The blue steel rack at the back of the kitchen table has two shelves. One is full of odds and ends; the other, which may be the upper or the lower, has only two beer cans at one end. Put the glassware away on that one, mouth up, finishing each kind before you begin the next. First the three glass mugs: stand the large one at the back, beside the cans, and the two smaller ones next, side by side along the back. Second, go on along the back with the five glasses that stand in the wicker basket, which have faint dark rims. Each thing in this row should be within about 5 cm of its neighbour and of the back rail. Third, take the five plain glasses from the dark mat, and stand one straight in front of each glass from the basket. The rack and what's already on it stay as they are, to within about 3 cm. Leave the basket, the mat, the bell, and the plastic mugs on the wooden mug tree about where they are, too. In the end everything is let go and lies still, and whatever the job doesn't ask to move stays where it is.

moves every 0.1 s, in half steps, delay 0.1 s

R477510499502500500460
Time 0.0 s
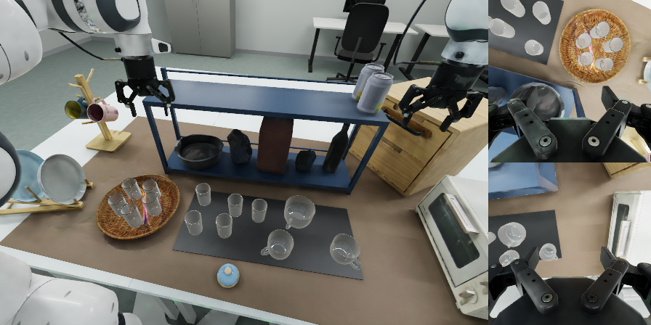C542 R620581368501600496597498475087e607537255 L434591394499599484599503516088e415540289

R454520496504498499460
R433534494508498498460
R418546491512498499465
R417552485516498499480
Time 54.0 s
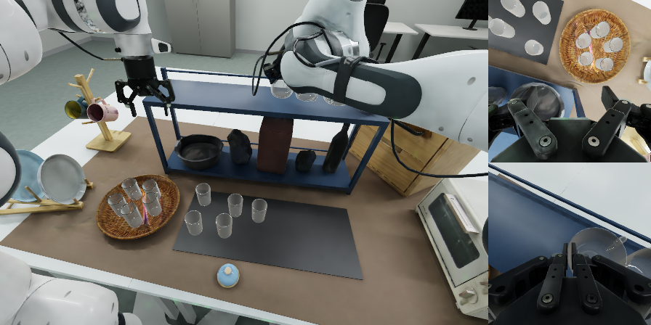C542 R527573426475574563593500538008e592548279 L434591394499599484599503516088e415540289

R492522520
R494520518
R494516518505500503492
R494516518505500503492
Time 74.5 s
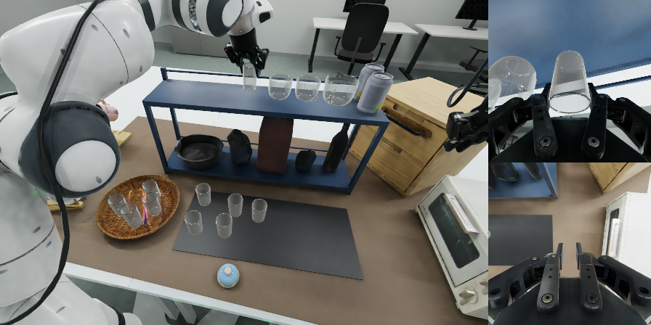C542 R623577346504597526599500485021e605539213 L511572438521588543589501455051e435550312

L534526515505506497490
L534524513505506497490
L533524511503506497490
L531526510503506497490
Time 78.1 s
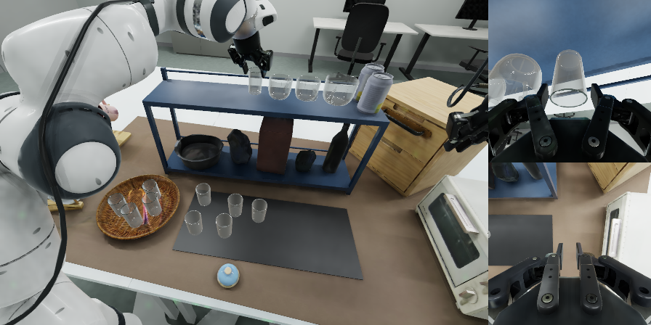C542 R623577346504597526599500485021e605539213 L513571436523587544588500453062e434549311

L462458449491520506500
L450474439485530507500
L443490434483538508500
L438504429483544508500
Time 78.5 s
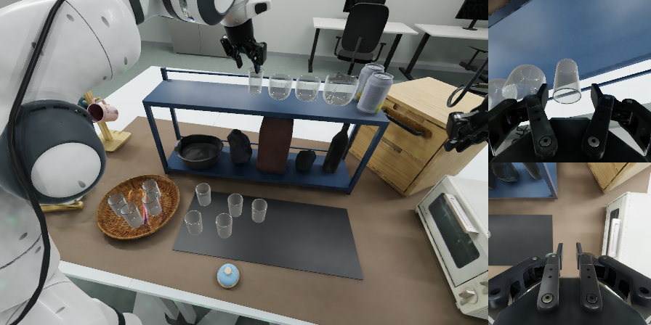C542 R623577346504597526599500485021e605539213 L506565428523590537582503442062e431546307

L435514426483546508500
L437522424483548508500
L436526422484548510500
L437532426488548509500
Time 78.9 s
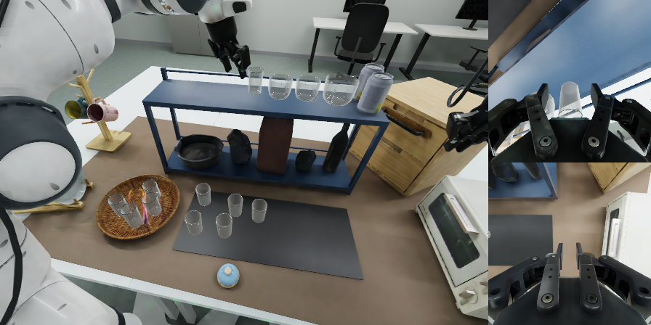C542 R623577346504597526599500485021e605539213 L496568419525594524566502425062e426543301

L436536428490548508500
L434540432491546506500
L431544435493546504500
L432548439494542501500
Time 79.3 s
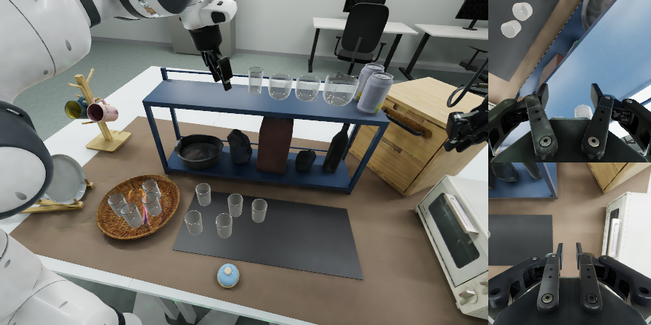C542 R623577346504597526599500485021e605539213 L486573410524596515546502411062e422541295

L431552443494542501500
L433556447496540499500
L434558451497538497500
L437560456499536494500
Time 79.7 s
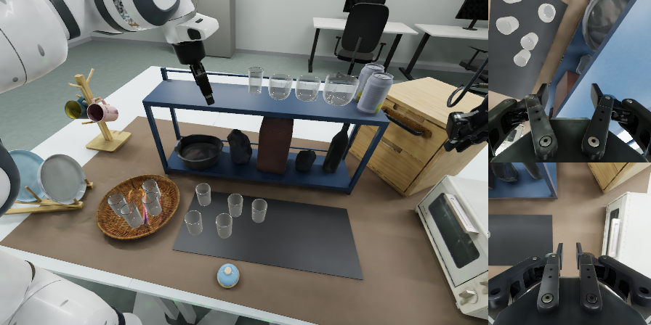C542 R623577346504597526599500485021e605539213 L474583401523597506525500403062e417539287

L438562460500534492500
L442562467502532491500
L444564475504530489500
L447564481506528489500
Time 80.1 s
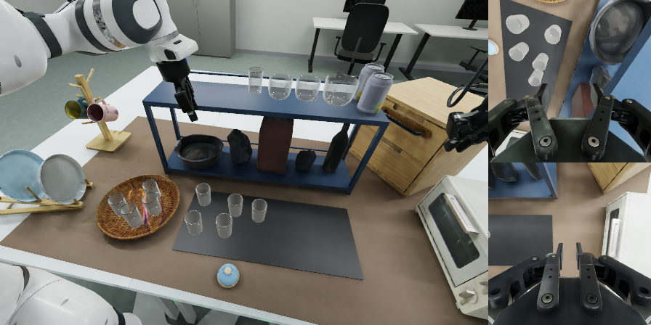C542 R623577346504597526599500485021e605539213 L465592396525597500510498401062e414539281

L447566483505528487500
L448564485505528487500
L448564487505528487500
L448564489505526487500
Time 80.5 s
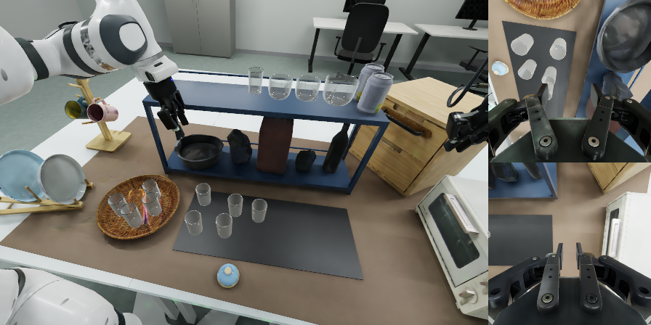C542 R623577346504597526599500485021e605539213 L456603392528596496494497400062e411539277

L449562490505526485500
L449562492505526485500
L450562494505526485500
L448564497505526485500
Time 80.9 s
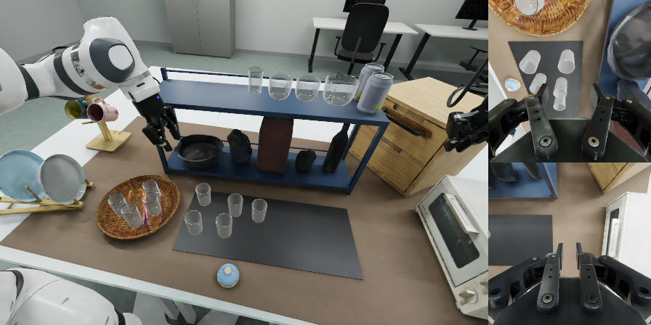C542 R623577346504597526599500485021e605539213 L446616387533594489478497403062e409539276

L449564499505524487500
L449564503503524487500
L450566507503524485500
L449568511501524485500
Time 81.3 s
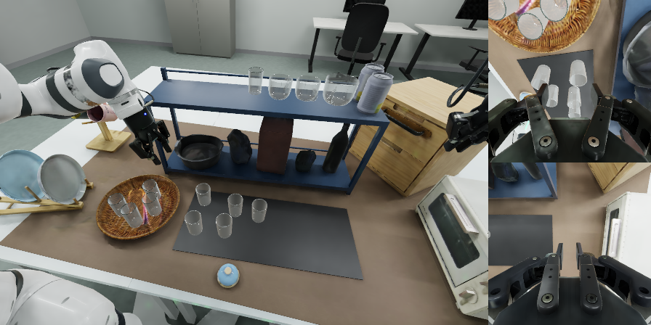C542 R623577346504597526599500485021e605539213 L438625383536592484466497406062e408539277

L448572513501522485500
L448570515499520488500
L453564518500518490500
L461550521500514492500
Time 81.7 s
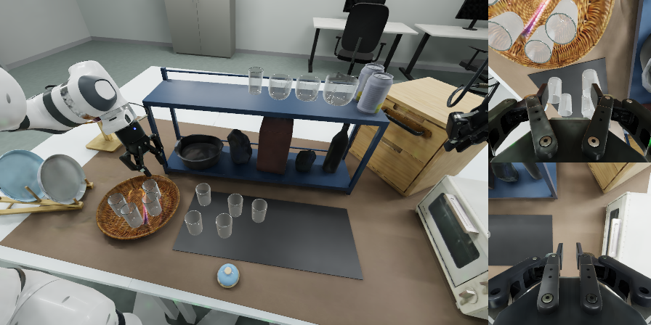C542 R623577346504597526599500485021e605539213 L430636381539589478455498411062e408539281

L468540523500510492500
L472532524501508494500
L474526524501506494500
L478522523501504494500
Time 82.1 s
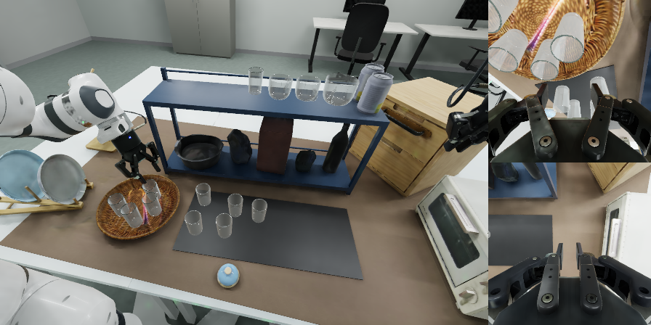C542 R623577346504597526599500485021e605539213 L425642380540588474449498414062e408539286

L485514524
L487510523
L486508521
L484508522501500496500
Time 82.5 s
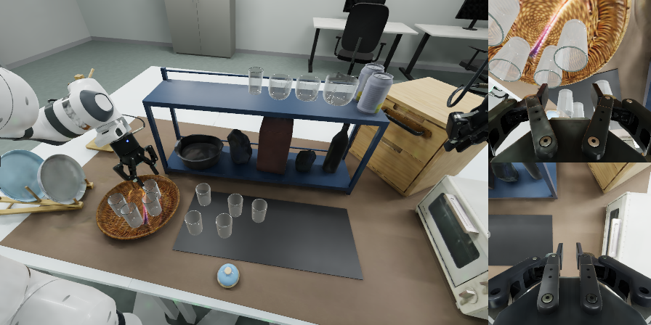C542 R623577346504597526599500485021e605539213 L424645380541587473448498415062e408540288

L482510522
L482512522
L489508523
L493502524
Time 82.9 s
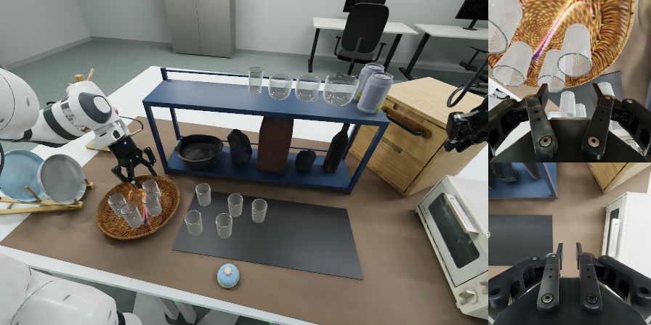C542 R623577346504597526599500485021e605539213 L422647379541587472447499415062e408540289

L495498526
L495498526
L495496526
L495496526
L495498526
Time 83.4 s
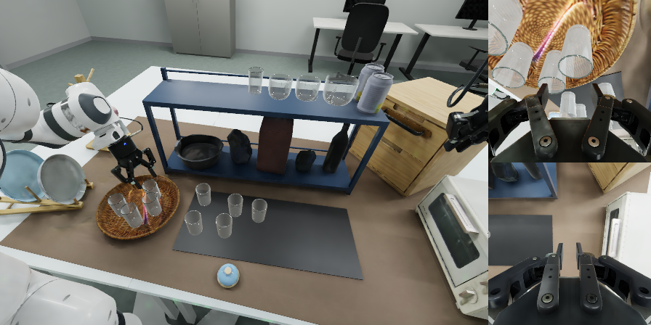C542 R623577346504597526599500485021e605539213 L422647379542586473447499415062e408540289

L495498524
L498500519
L499500513
L501500506
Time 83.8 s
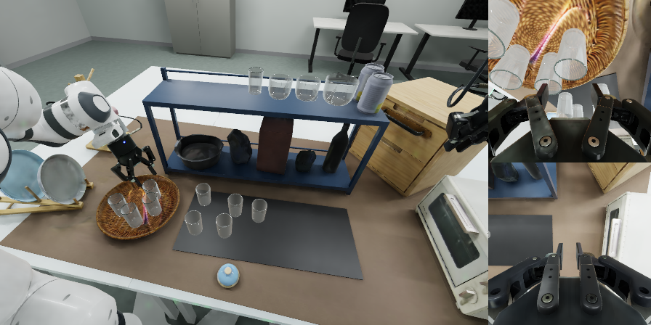C542 R623577346504597526599500485021e605539213 L421647382543587474448500415062e408540291

hold
hold
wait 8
L499510496500500500507
L499522496500500500507
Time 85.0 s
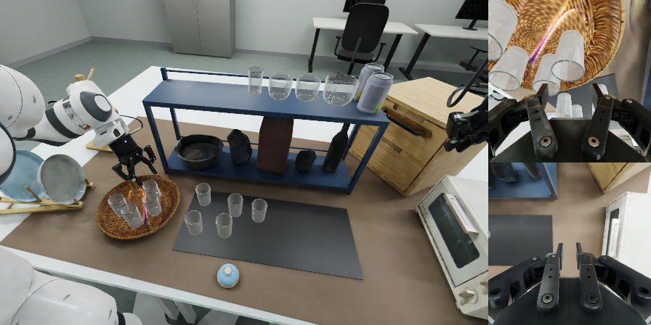C542 R623577346504596526599500485021e605539213 L421647383542587474448500415065e409540292

L499540496500500500507
L499552496
L500548498
L500546498
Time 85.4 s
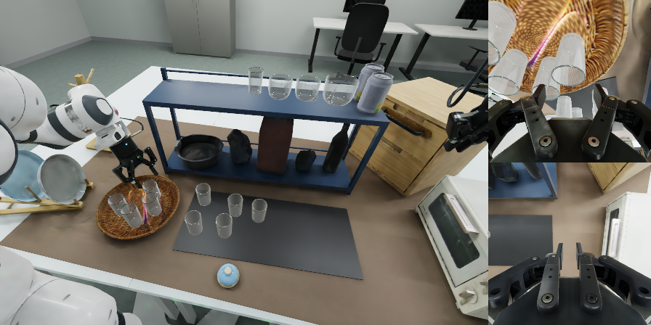C542 R623577346504596526599500485021e605539213 L421651382542587474448500415069e409540293

L500542500
L500538500
L500536500
L500532500
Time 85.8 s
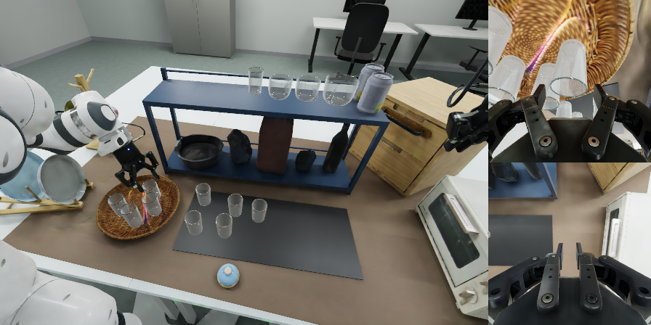C542 R623577346504596526599500485021e605539213 L421656382542587474448500415069e409541295

L500530500
L500530498
L500530498
L500524498
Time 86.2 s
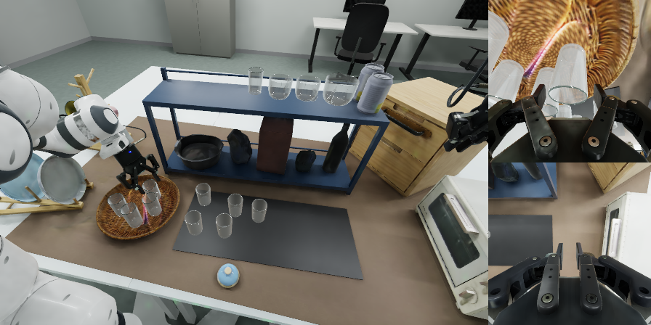C542 R623577346504596526599500485021e605539213 L421658382542587474448500415069e410541297

L500518498
L500514500
L500512500
L500510498
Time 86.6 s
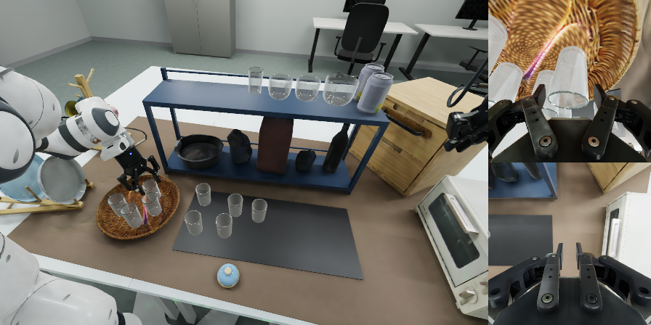C542 R623577346504596526599500485021e605539213 L421660382542587474448500415069e410541297

L500508498
hold
hold
hold
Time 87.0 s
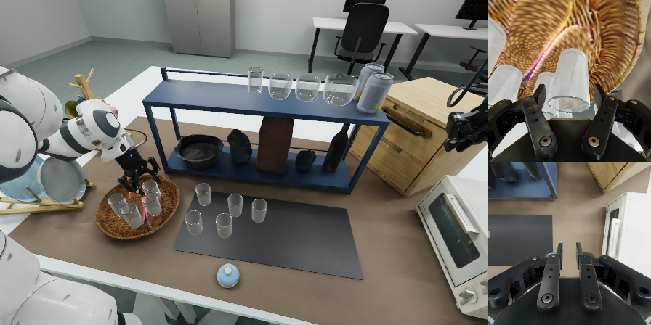C542 R623577346504596526599500485021e605539213 L421661382542587474447500415069e410542298

hold
L500498500500500500460
L500498500500500500460
L500498500500500500460
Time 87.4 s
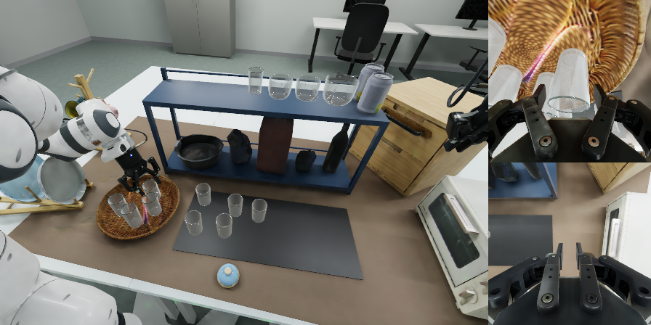C542 R623577346504596526599500485021e605539213 L421661382542587474447500415054e410542298

L500498500500500500460
L500498500500500500460
L500498500500500500460
L500498500500500500460
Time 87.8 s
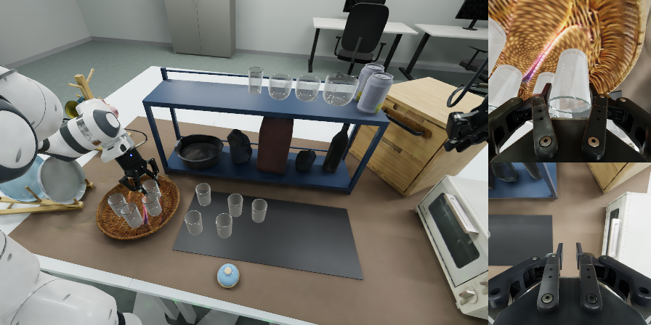C542 R623577346504596526599500485021e605539213 L421661382542587474447500415052e410541298

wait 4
L500482500
L500466500
L500440500
L500416500
L499426494
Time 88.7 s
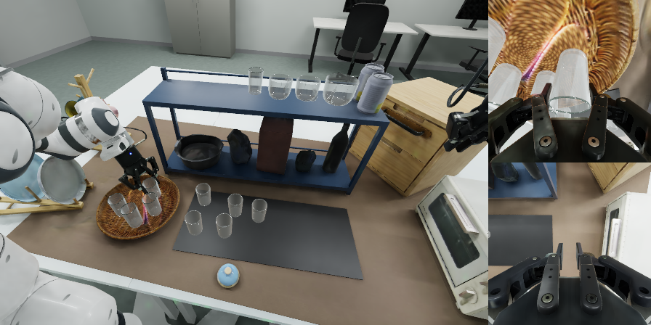C542 R623577346504596526599500485021e605539213 L422657383543587475447502415052e410541296

L496446491
L493470487495498503490
L493484487493498504490
L495488487491498506490
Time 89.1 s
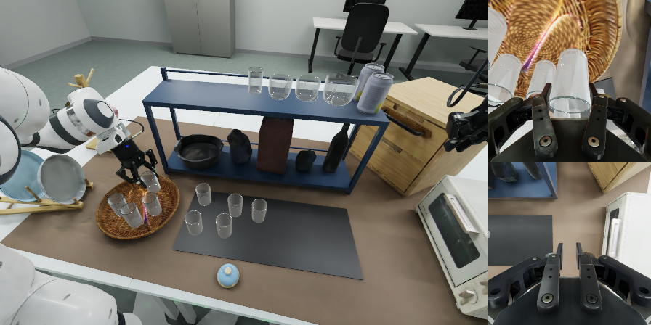C542 R623577346504596526599500485021e605539213 L422652383544587476447504415052e409540293

L496490489493500504490
L497490495
L498492498
L498496500
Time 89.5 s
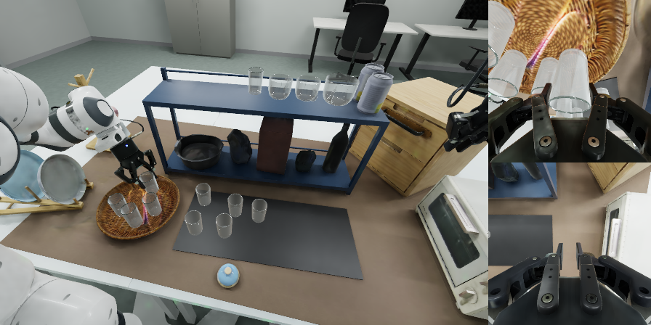C542 R623577346504596526599500485021e605539213 L421650382543586474448500415052e409540293

hold
hold
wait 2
L511482506502496502490
L524464509502492502490
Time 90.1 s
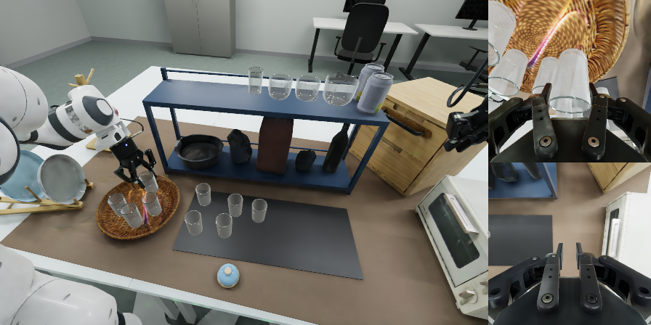C542 R623577346504596526599500485021e605539213 L421650382543587474448500415052e409540292

L545434517503480503490
L559412520503472503490
L570396522503464503490
L578388522502458502490
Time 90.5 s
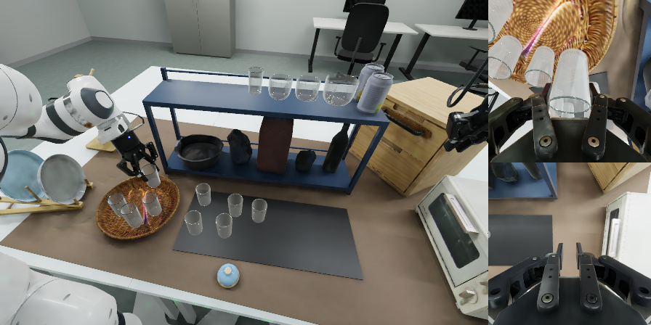C542 R623577346504596526599500485021e605539213 L426640385542588479458499409052e409540287

L583384523504454501490
L585382523504452499490
L585382527504452499490
L584380529504452499490
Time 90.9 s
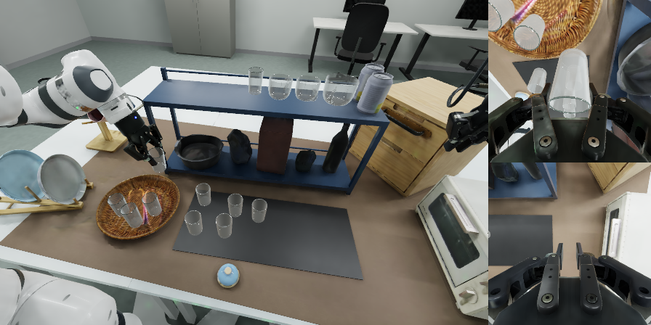C542 R623577346504596526599500485021e605539213 L436622388543590490479499402052e408539277

L585380533502452500490
L586380537502452500490
L584378537502454500490
L584376539502456500490
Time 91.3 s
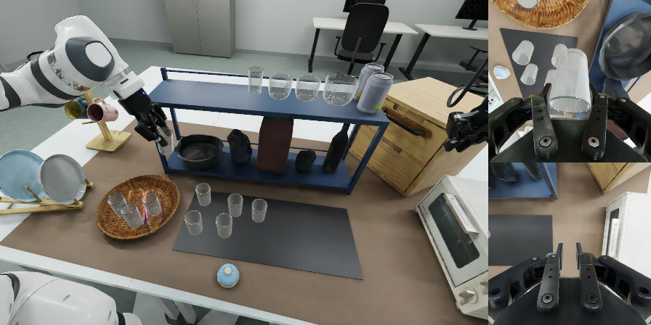C542 R623577346504596526599500485021e605539213 L447603391542591501503500400052e409539271

L580380540502458500490
L577384543500460500490
L569402545498462500490
L566416549498464500490
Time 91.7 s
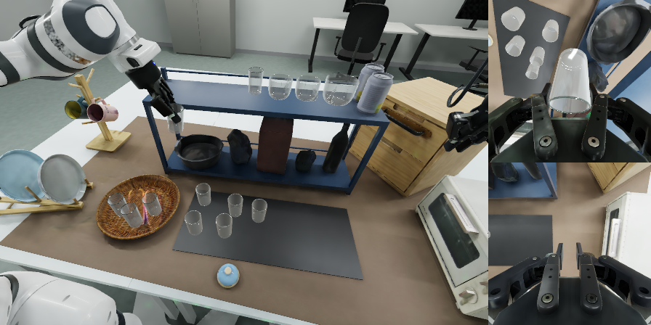C542 R623577346504596526599500485021e605539213 L458585395540591512525501403052e411539270

L566432560498466498490
L568442567498466498490
L570452579497464497490
L572458587499464496490
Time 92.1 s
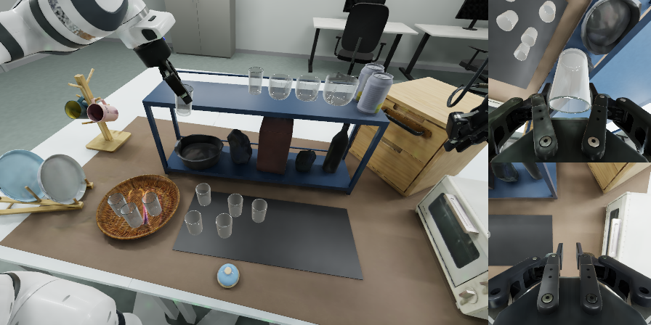C542 R623577346504596526599500485021e605539213 L465574400537591518542501409052e413539274

L574466597501464496490
L576470605503462493490
L579478610505462493490
L579482612505462493490
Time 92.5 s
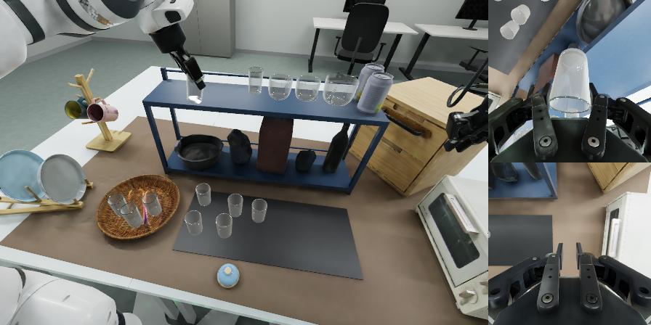C542 R623577346504596526599500485021e605539213 L473568410534591525559500419052e416539282

L580490614507462492490
L580494616507464492490
L580500616507464492490
L580504616508464490490
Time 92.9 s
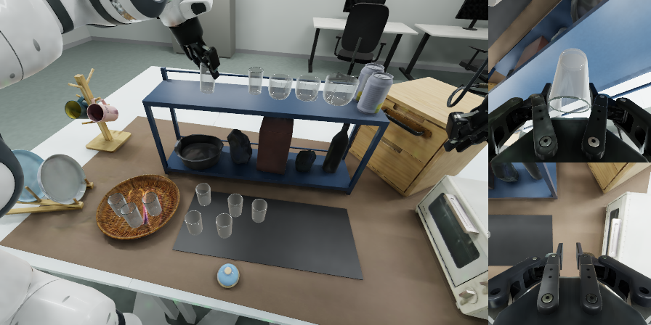C542 R623577346504596526599500485021e605539213 L481566422529590533574501433052e420540292

L579510612509466492490
L575516603509470492490
L565516584507478492490
L556522572507484492490
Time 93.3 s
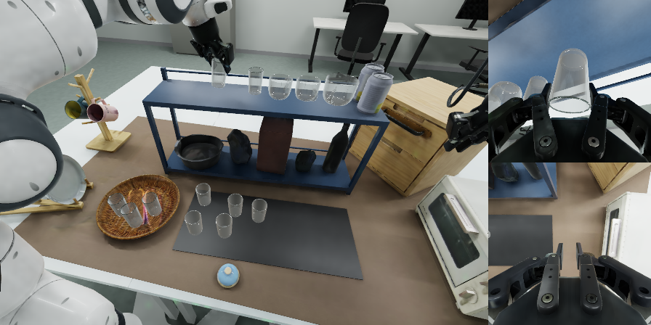C542 R623577346504596526599500485021e605539213 L488567433524588540584501446052e424543301

L548524561505488495490
L542524552505490495490
L540526543505494495490
L539526537505496495490
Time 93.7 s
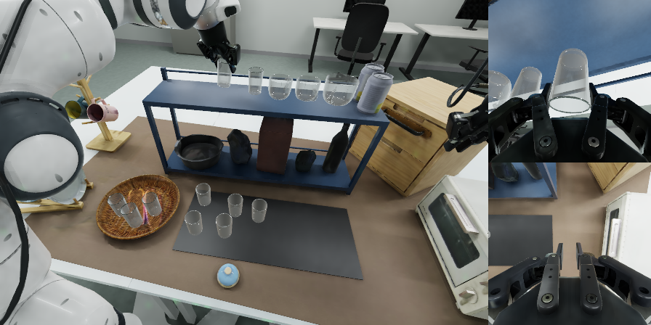C542 R623577346504596526599500485021e605539213 L490569438522588542588501452052e426545306

L535528531505498497490
L531528528505498497490
L530530524
L527530521
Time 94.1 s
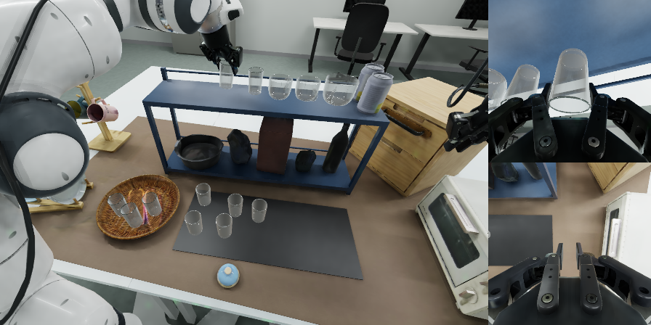C542 R623577346504596526599500485021e605539213 L492572440522588543589500454052e426546307

L527532519
L524528515
L524526515
L523522513
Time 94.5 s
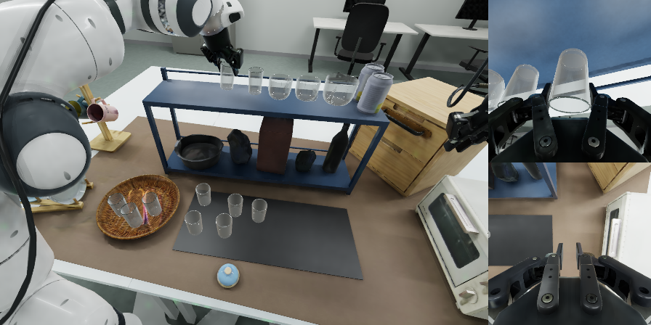C542 R623577346504596526599500485021e605539213 L492573441522588543589500454052e427546308

L523522513
L523520513
L523520513
L521518512
L512514510
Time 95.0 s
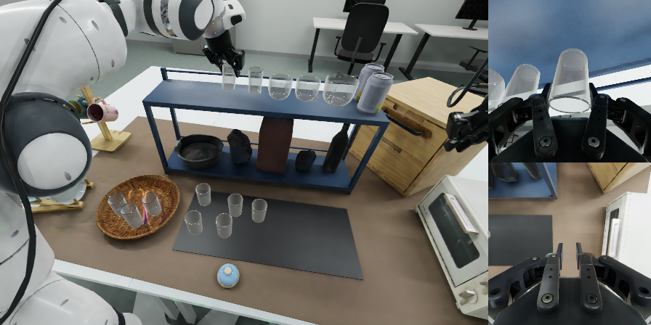C542 R623577346504596526599500485021e605539213 L494575442523587544588500453052e427546308

L503506505
hold
L496496499
L498496498
